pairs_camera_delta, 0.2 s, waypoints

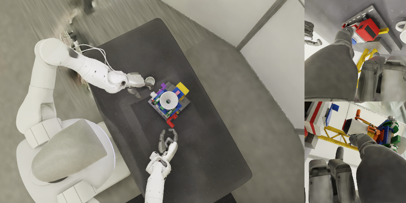R 81 161 1183, -26 -91 34, -93 13 -35, 22, tips -47 -82 194, -43 -109 193, -23 -77 97, -4 -81 91, 15 -88 82. L -42 -53 1231, 32 47 83, 72 -68 11, 65, tips -52 61 200, -51 138 199, -21 75 100, -1 76 94, 18 83 84. Camera 1322, 0 -16 -99

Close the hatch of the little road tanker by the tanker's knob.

R: position x=+0 y=+0 z=+0 rotation rx=+0.1 ry=+0.0 rz=+0.1 grip=+3 thumb thumb_x=+0 thumb_y=+0 thumb_z=+0 index index_x=+0 index_y=+0 index_z=+0 | L: position x=-6 y=-3 z=-6 rotation rx=+0.2 ry=+0.3 rz=-0.1 grip=+3 thumb thumb_x=+0 thumb_y=+1 thumb_z=+0 index index_x=+0 index_y=-1 index_z=+0 ring ring_x=+0 ring_y=+0 ring_z=+0
